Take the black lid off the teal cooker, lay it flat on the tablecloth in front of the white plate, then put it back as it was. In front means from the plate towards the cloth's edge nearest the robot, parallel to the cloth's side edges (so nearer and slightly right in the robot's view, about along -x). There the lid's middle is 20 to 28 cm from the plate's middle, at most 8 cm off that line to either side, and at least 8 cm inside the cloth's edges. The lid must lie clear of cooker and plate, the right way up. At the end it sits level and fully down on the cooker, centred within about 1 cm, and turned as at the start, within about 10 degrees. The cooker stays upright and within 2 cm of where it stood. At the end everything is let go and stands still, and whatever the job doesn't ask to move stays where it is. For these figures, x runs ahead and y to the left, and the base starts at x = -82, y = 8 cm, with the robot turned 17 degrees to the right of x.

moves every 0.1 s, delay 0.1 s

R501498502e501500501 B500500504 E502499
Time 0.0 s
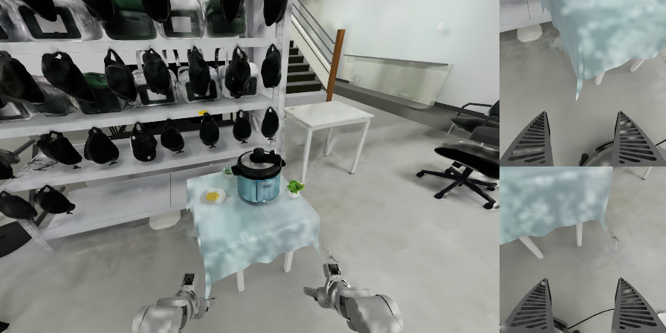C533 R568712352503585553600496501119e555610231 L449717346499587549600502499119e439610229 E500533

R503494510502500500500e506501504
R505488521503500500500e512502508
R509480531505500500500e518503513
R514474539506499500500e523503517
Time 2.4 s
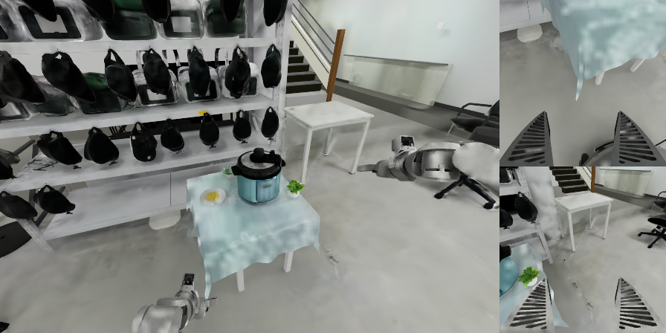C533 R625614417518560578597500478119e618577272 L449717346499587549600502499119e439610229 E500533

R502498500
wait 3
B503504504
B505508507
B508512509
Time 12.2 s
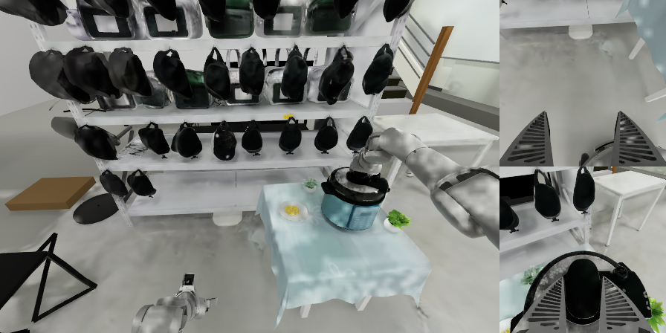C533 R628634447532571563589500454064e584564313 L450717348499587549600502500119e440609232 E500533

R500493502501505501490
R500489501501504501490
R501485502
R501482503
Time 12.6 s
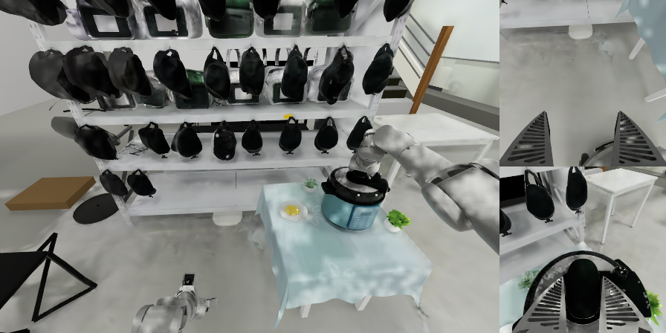C533 R628633446535572560586500449063e582562315 L450717348499587549600502500119e440609232 E500533

R501479504
R501478504
R502478504
R501483505
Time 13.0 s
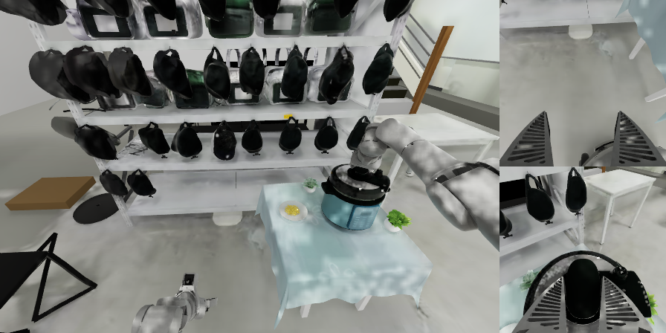C533 R627628446535572560586500450063e583562315 L450717348499587549600502500119e440609232 E500533

R502482504
R501479504
R502481504
R502487504
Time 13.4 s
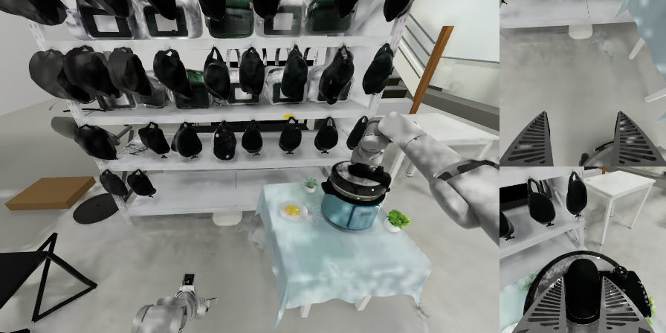C533 R627624446535572560586500450063e584561315 L450717348499587549600502500119e440609232 E500533

R502491504
R502492504
R502492504
R501493504
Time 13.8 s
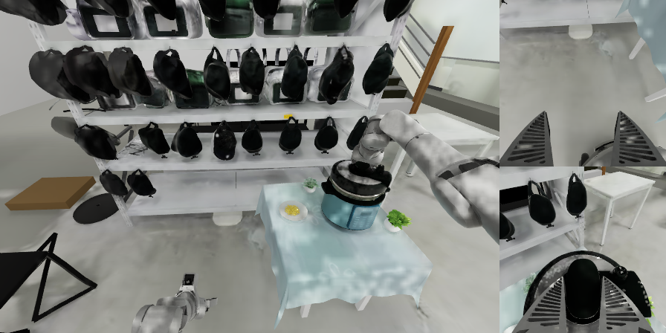C533 R628623447535572560586501449063e584560315 L450717348499587549600502500119e440609232 E500533

R501495503
R501496502
R501497501
R501498501
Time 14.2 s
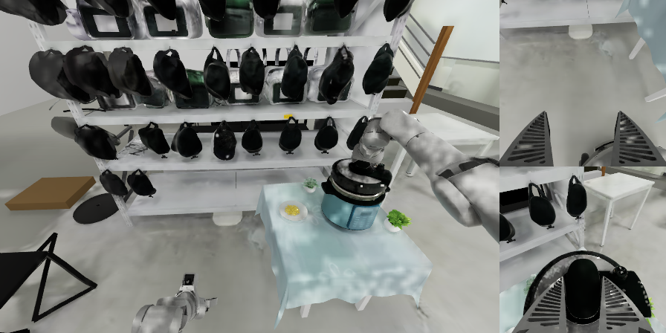C533 R628622447535571561586501449063e585560315 L450717348499587549600502500119e440609232 E500533

R500498501
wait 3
R496499496500498499490
R490498492500495499490
R477502478499490500490
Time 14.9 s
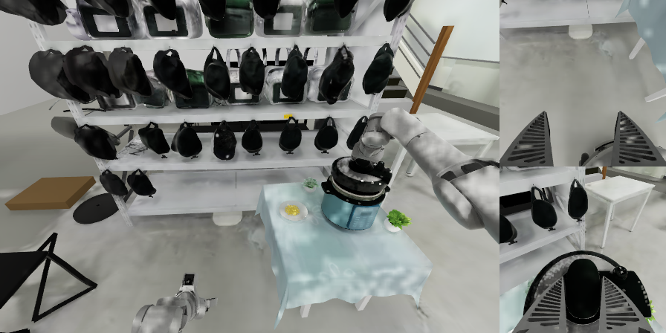C533 R626619447534570563588501452063e588563312 L450717348499587549600502500119e440609232 E500533

R469504468498486500490
R462505460498481499490
R458505455498479499490
R457504452498479499490
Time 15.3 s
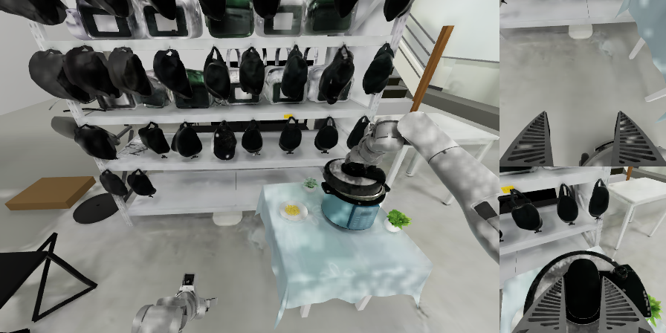C533 R610617434517570569597501474063e600573299 L450717348499587549600502500119e440609232 E500533

R456504452498479499490
R455503453498479499490
R455503454498479499490
R455502454498479499490
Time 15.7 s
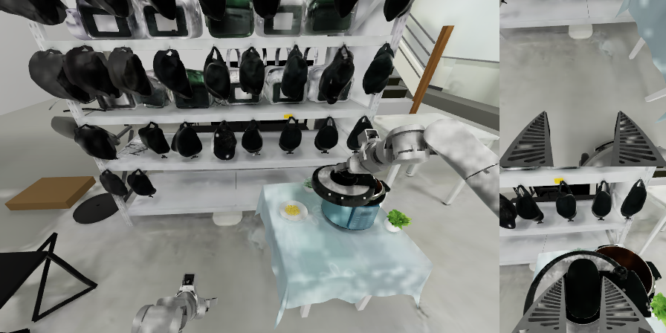C533 R591615417497570571600501504063e612576285 L450717348499587549600502500119e440609232 E500533

R455501454498479500490e531485469
R455505454499479500490e530481469
R458506456499480499490
R466525462499483499490
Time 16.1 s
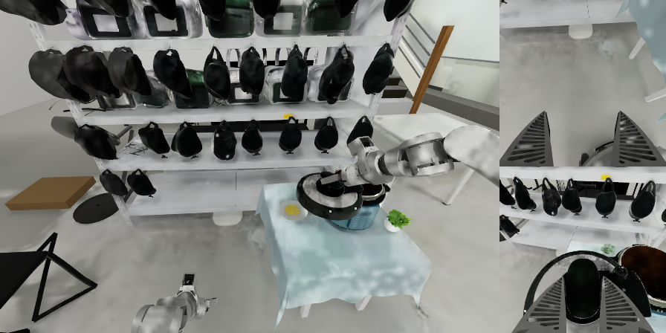C533 R572615400475571566594501534063e622572274 L450717348499587549600502500119e440609232 E500533

R471541469499486500490
R485557480499492500490
R492564488499496500490
R500564496
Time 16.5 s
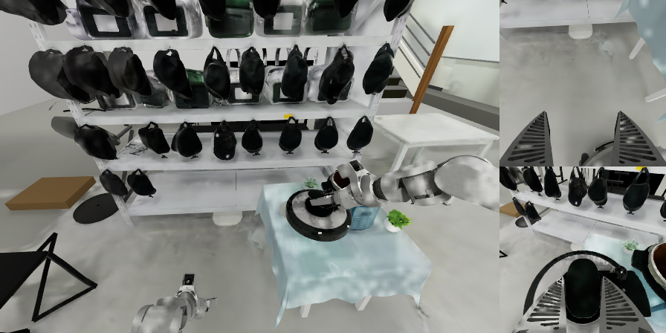C533 R565634393468571563588499547063e624575266 L450717348499587549600502500119e440609232 E500533

R499563497
R500562499
R500562499
R499560499
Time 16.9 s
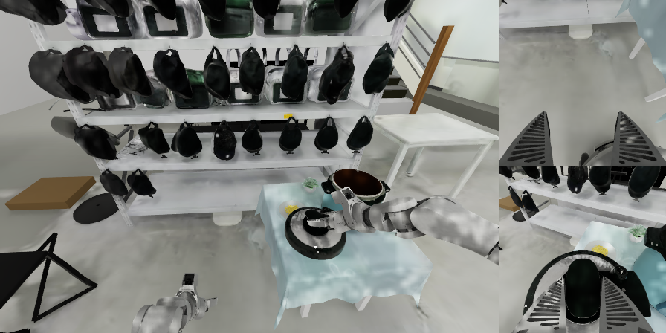C533 R565660393467571563588499547063e619583262 L450717348499587549600502500119e440609232 E500533

R499558500
R499546500
R498534500
R498520502
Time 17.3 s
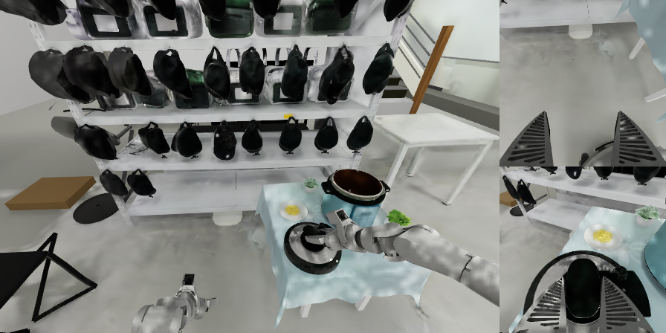C533 R566679393467571562588500547063e613590262 L450717348499587549600502500119e440609232 E500533

R498514500
R499509500
R499509499
R499506499
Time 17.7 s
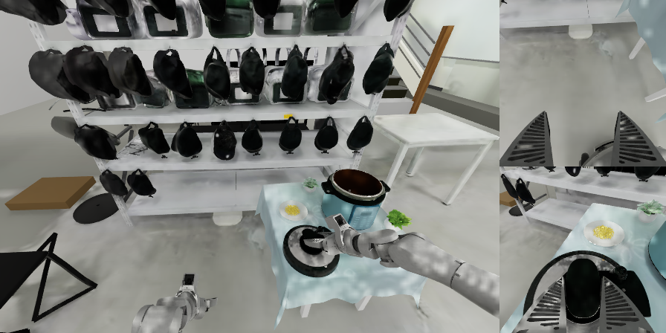C533 R565683393467571563588500547063e610592262 L450717348499587549600502500119e440609232 E500533

R499503499
R499503497
R499503497
R499503497
R499503497
R499503497
R500503497
R500502497
R500502497
R500502497
R500502497
R499502498
R499501498
R500501498
R500501498
R499501498
R499501498
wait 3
R500501499499500500535
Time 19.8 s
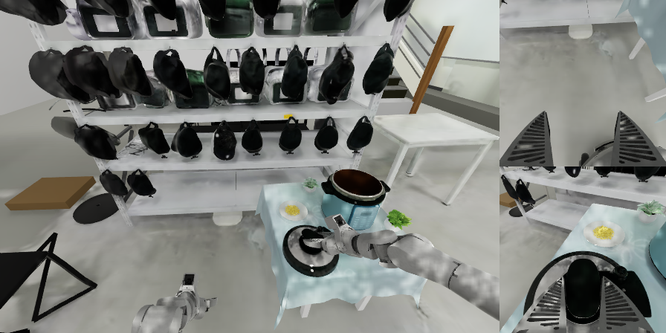C533 R565684394467570563589500546063e610592263 L450717348499587549600502500119e440609232 E500533

R500501499499500500535
R501499501500500500527
R502495506502501500506
R502495505
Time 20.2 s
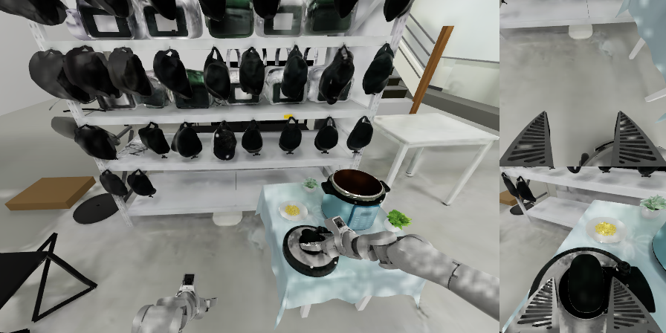C533 R564685392467571562588501547096e610592263 L450717348499587549600502500119e440609232 E500533

R502497503
R501498502
R500499502500499500500
R499500503500497500500
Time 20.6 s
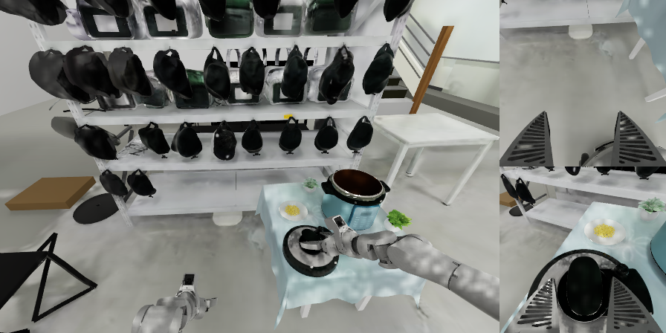C533 R565684393466571562589501546096e609592263 L450717348499587549600502500119e440609232 E500533

R499500503
R500500501
hold
hold
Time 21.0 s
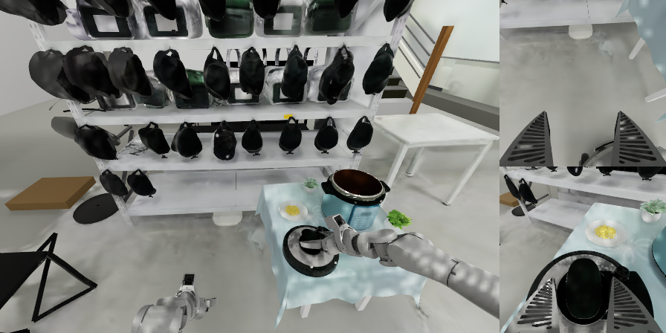C533 R564684393465571562588501548096e609592264 L450717348499587549600502500119e440609232 E500533

hold
hold
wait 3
R500500500500500500460
R500500500500500500460
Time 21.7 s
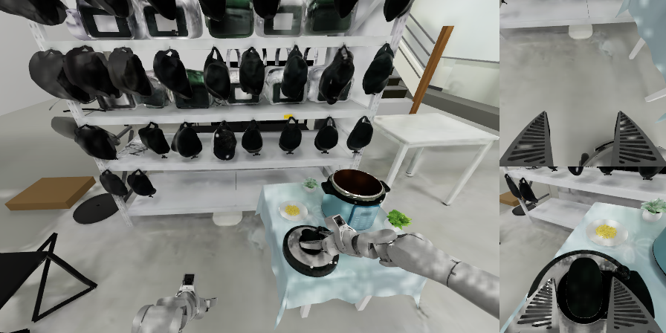C533 R565685393465571561587501548078e609592264 L450717348499587549600502500119e440609232 E500533

R500500500500500500462
R499500500500500500475
R499500500500500500475
R500500500500500500475
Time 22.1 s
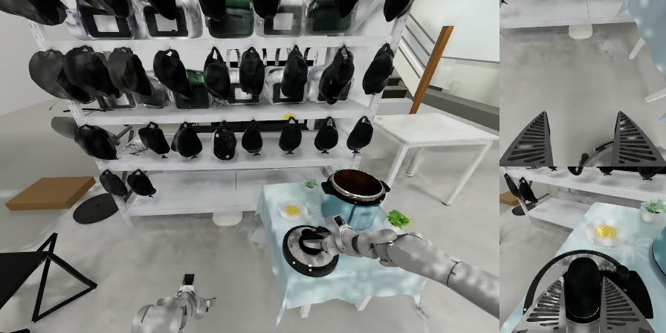C533 R565685393465571561587501548065e610592264 L450717348499587549600502500119e440609232 E500533

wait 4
R499493500
R499487499
R499468500
R500452503
R499441502
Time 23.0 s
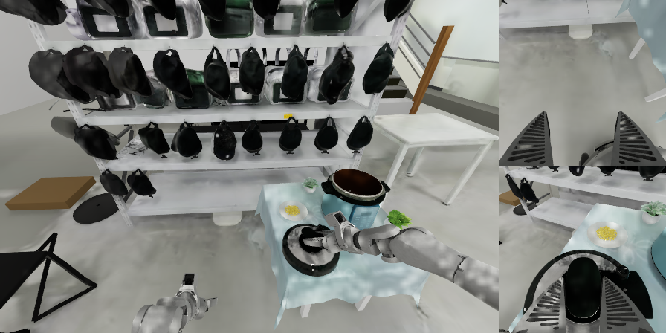C533 R564675393465571561587501549065e614588263 L450717348499587549600502500119e440609232 E500533

R500438499
R500436499
R500436500
R499436500
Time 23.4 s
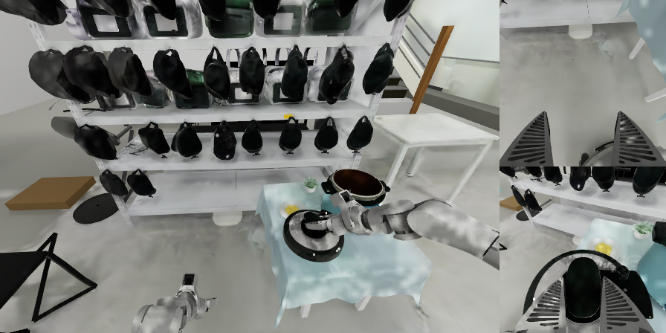C533 R563651391465572560587502548065e621580264 L450717348499587549600502500119e440609232 E500533

R499433502
R503434505502502499490
R507434508502504499490
R521445520502509499490
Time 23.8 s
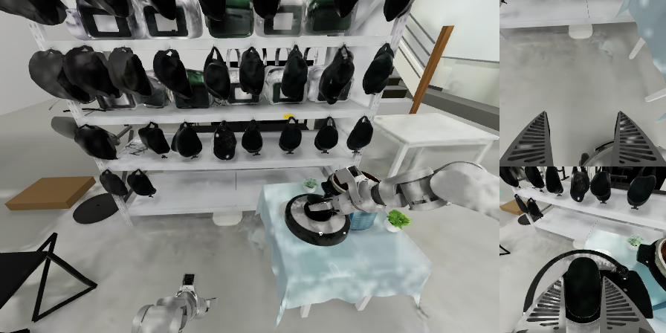C533 R564627392467572561589502546065e624573269 L450717348499587549600502500119e440609232 E500533

R533455531502514500490
R543472540502519500490
R544484544502520500490
R544494543501520501490
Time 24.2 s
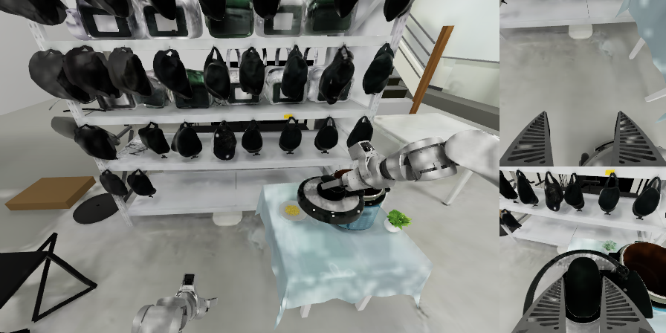C533 R581618405485572568597499523065e620572277 L450717348499587549600502500119e440609232 E500533

R543495543501520502490
R544495543502521501490
R543494544502521501490e479497530
R544493545502521501490e476493533
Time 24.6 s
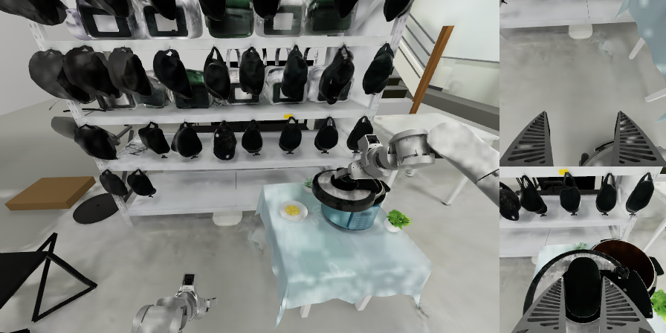C533 R599621421504573569600500494065e611574289 L450717348499587549600502500119e440609232 E500533

R547489546503522501490
R547490546503522500490
R544494544502521501490
R538498539502518501490
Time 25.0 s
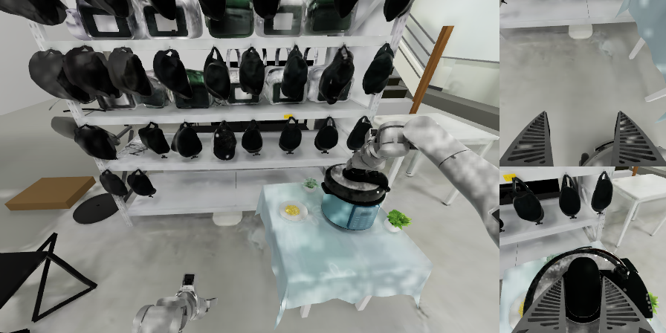C533 R619622437525572564593499464065e599570302 L450717348499587549600502500119e440609232 E500533

R531503534503515501490
R515507520502508501490
R505505510502503500490
R501501505
